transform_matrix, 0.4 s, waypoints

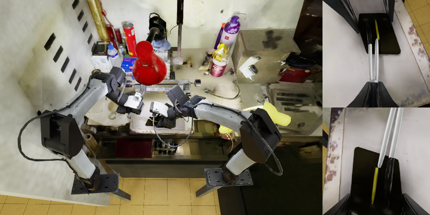R 246 4 124, 7 66 -75, 99 -13 -1, 50. L 279 99 166, -14 -57 -81, -91 39 -12, 8. Camera -137 -5 855, 53 -1 -85, -5 -100 -2
right matrix: 0.105 0.992 0.072 0.246 0.745 -0.126 0.655 0.004 0.659 -0.015 -0.752 0.124; gripper: 0.050
left matrix: -0.383 -0.914 -0.136 0.279 -0.726 0.389 -0.566 0.099 0.570 -0.118 -0.813 0.166; gripper: 0.008

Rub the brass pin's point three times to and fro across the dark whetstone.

right gripper: 0.007
left matrix: -0.381 -0.913 -0.146 0.279 -0.722 0.392 -0.571 0.098 0.578 -0.112 -0.808 0.166; gripper: 0.000
